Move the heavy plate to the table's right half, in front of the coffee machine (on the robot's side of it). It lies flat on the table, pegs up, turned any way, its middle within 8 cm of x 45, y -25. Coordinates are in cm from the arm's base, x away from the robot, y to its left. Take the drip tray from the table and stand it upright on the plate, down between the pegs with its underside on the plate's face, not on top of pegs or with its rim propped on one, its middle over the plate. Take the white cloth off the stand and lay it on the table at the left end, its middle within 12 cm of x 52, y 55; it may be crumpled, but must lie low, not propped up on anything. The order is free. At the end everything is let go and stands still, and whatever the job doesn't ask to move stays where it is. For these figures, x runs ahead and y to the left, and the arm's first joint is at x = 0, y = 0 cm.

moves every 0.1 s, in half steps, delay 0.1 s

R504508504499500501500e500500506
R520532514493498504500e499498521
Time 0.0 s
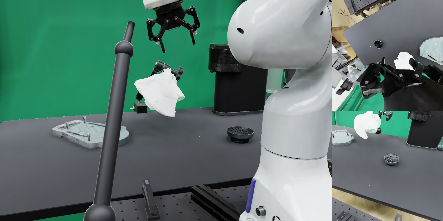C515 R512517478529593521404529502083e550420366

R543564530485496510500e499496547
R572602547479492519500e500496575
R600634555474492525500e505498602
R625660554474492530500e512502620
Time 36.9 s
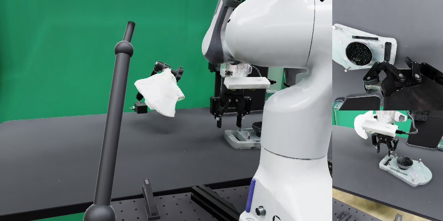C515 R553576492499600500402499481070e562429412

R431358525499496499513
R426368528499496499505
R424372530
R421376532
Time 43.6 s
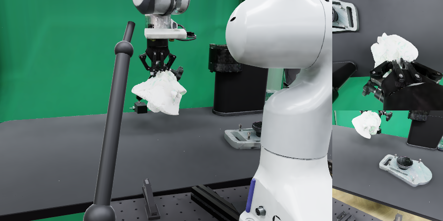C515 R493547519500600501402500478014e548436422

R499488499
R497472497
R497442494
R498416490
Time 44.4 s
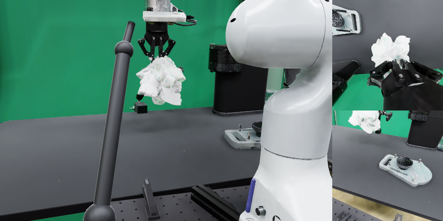C515 R492529516499600501402500480014e548430414

R490424473496494499490
R495456485496496499490
R499484496494496500490
R500498503496496501490
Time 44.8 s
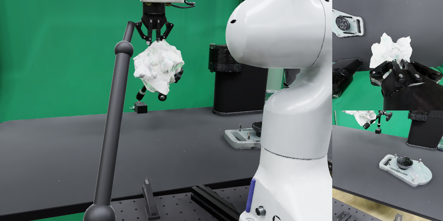C515 R490520512500600502402501480014e547427408

R500500503496496501490
R499500504496496501490
R499500504
R497500506
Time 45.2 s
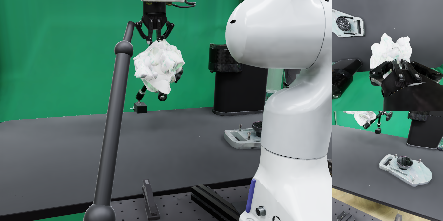C515 R491520512500600501402500479014e547427409

R494498506
R496500504
R496500501
hold
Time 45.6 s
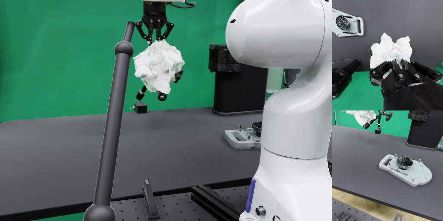C515 R490520513500600500403499478014e548428410

hold
hold
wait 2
R493494487
R483488475
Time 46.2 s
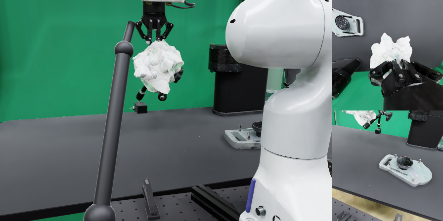C515 R490520513499600500403499478014e547428410

R465478453
R455470437
R468474444
R466478437504504496490
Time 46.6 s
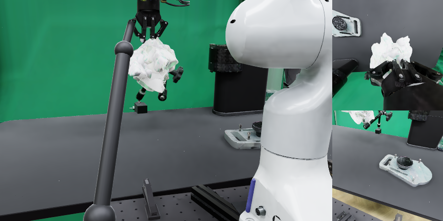C515 R483517507498600498403498475014e547427408

R463484431503506494490
R452496426503506494490
R445502425504508496490
R441516429503508497490
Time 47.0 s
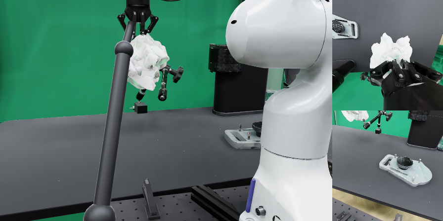C515 R475515499499600498403498474014e545426404

R442528436503508497490
R442542447504508499490
R440552459507508498490
R437562470507508498490
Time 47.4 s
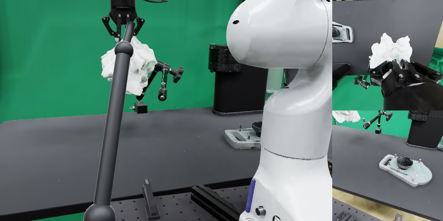C515 R465518489499600497403498475014e542426403

R436570477507506498490
R435574481507506498490
R435576484507506498490
R432574484507506498490
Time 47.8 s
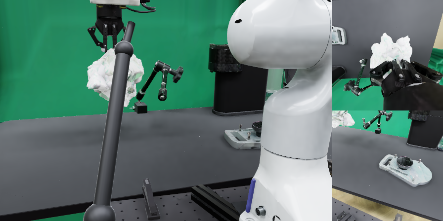C515 R455527484499600496403498476014e540428407

R432572484507504498490
R428570486507504498490
R426568487508504500490
R422568489508504500490
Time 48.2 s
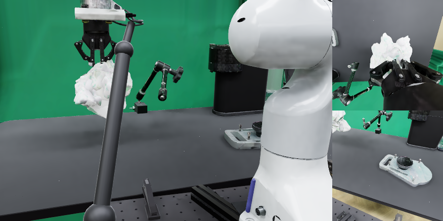C515 R446537480500600497403499476014e536432412

R423568490508504500490
R423568490506506500490
R423570493506506500490
R423570493507506501490
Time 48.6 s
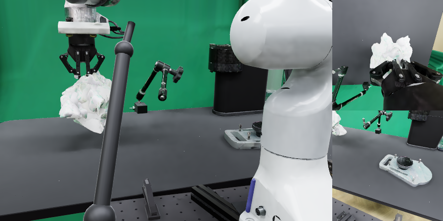C515 R436546476500600496403499476014e530437417

R421572493508504500490
R421572493508504500490
R419572492508504500490
R418572493508504500490
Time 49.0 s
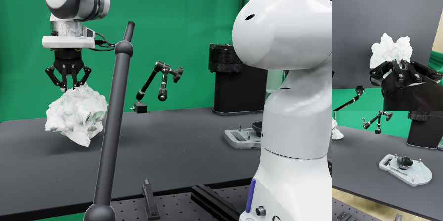C515 R425557472500600496403499476014e522445422

R419572494508504500490
R419574494508504500490
R418574493507504501490
R418574493509504503490
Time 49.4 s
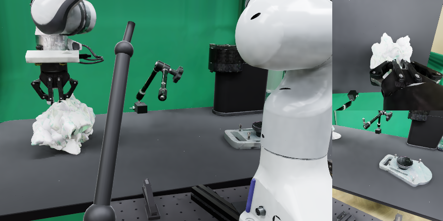C515 R416565469501600496403500476014e516452425

R416574494510504501490
R419572494510504501490
R422566494510502501490
R433554497510502501490
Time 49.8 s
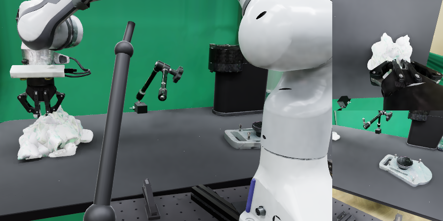C515 R407575466500600496403499476014e508461426

R442544500508502500490
R451536502508504500490
R458530504510504498490
R469524503510504498490
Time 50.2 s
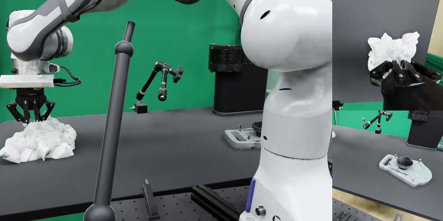C515 R400580465499600496403498477014e504468426

R473520502508502497490
R477516500508502497490
R477516500510502496490
R476516499510502496490
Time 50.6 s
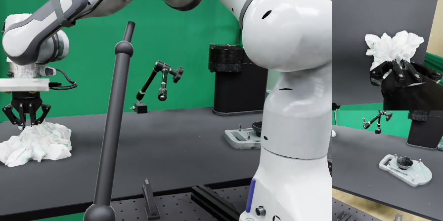C515 R397581465498600496403497477014e501471426

R476518496510502496490
R480516498510502496490
R486514500510502496490
R489510503510502496490
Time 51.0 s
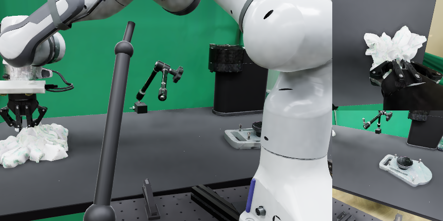C515 R395583464499600496403498477014e500473425

R493508504510502496490
R494506503508502497490
R494506503508502497490
R494506500508502497490
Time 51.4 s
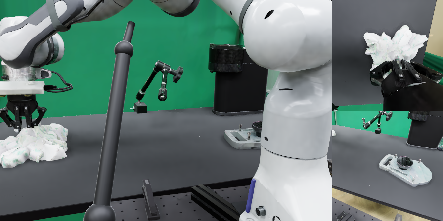C515 R395583465499600497403499477014e499474425

R496504499506502497490
R497502500
hold
R501500504
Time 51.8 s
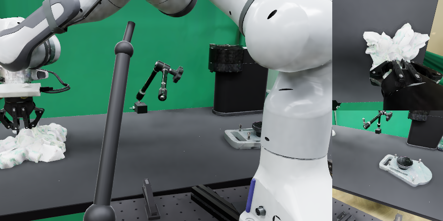C515 R394584464500600500403500478014e498474423

R503500503
hold
hold
hold
R501500499499500501540
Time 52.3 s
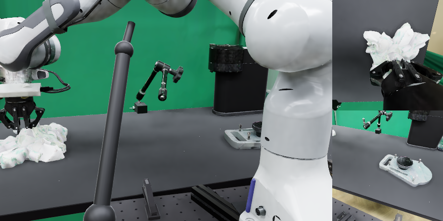C515 R394584465501600500402501478014e498475423

R501500499499500501540
R501500499499500501540
R500500497499498501540
R500500497499498501535
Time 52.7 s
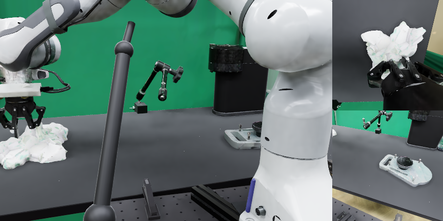C515 R394584465501600500402501478044e498475423

R500500497499498501526
R500500497499498501518
R500500497499498501510
hold
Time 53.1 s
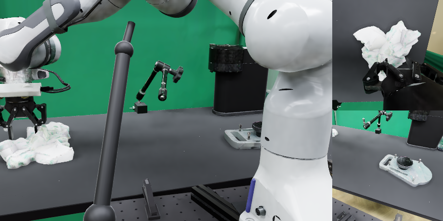C515 R394584465500600500402500478067e498475424

hold
hold
hold
hold
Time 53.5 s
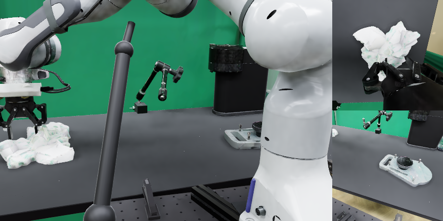C515 R394584464500600500402500478067e498475424

hold
hold
hold
R500486500
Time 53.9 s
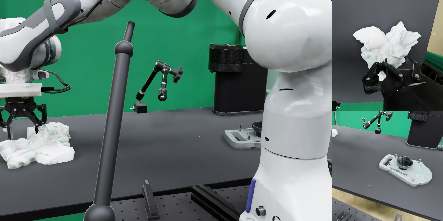C515 R394584464500600500403500477067e498474424

R500474500
R500440500500500500509
R503408500501500499509
R511380497500502497514
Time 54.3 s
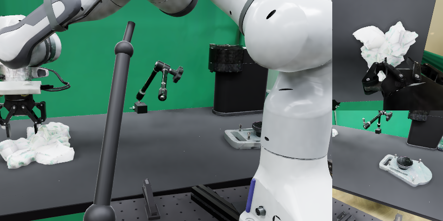C515 R392579465498600500403498477076e499472423

R521362493499502496507
R538358484497502494505
R551362479497500494500
R560380475497500494500
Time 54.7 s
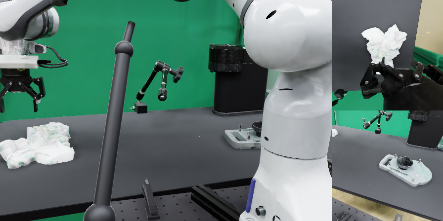C515 R393560466497600501403498477083e503463421

R565394473497500494500
R553432476497502494500
R542462479496502493500
R531486482496502493500
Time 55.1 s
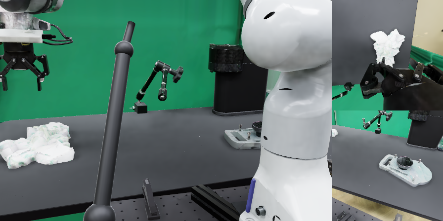C515 R398547464497600502403498477083e508454419

R522496485496500493500
R517498488496502496500
R514494491
R511490494
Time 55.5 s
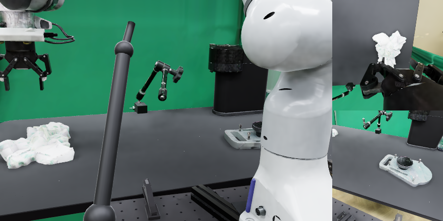C515 R400548463499600500403499477083e509452418

R508490497
R504492499
hold
hold
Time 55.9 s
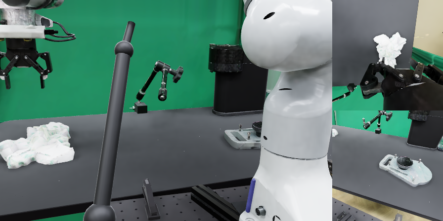C515 R401546462500600499402499478083e509451418

R501504501
hold
hold
R496500501
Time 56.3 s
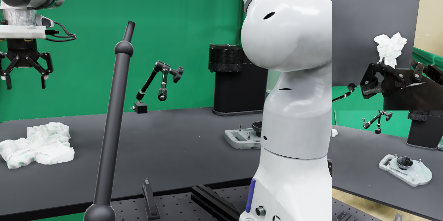C515 R401546462500600499402500478083e509451418

R494500500
R494500500
R494500500
R496500501
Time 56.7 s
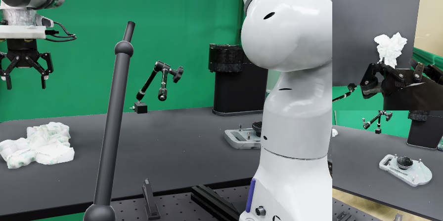C515 R401546462500600499402500478083e509451418

R496500501
R496498501
R496498501
R496500501
